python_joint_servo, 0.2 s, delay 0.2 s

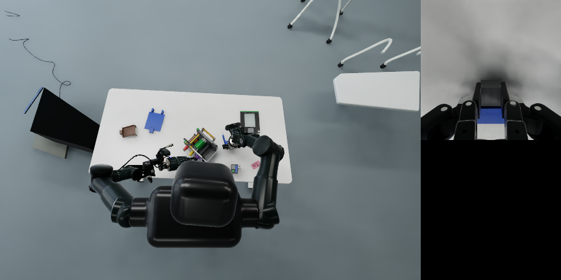R joints 80 -9 -37 58 -37 34 -16, 383 -185 15, 5 1 -100, -27 96 0, 24. L joints -36 31 2 -85 79 8 -20, 282 41 90, 29 -85 -44, -47 -53 70, 21. Camera 10 -45 1283, 31 0 -95, 2 -100 1
right.servo_j([1.395, -0.156, -0.649, 1.011, -0.638, 0.598, -0.282])
right.gripper.move(0.024)
left.servo_j([-0.626, 0.546, 0.034, -1.486, 1.381, 0.146, -0.349])
left.gripper.move(0.021)

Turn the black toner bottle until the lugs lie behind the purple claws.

right.gripper.move(0.000)
left.servo_j([-0.683, 0.566, 0.103, -1.715, 1.620, 0.243, 0.079])
left.gripper.move(0.010)
